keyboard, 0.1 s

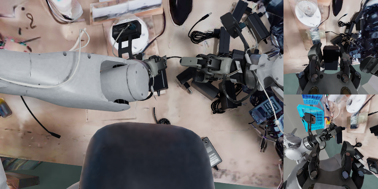R 113 1003 244, -86 46 21, 46 89 -4, 69. L 31 1083 272, 30 86 42, 92 -38 12, 53. Camera 1280, 0 99 17, 100 0 0

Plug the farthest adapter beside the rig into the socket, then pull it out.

R> a2 f2 s1 k1 e3 j3 L> a5 f9 s8 j3 x41
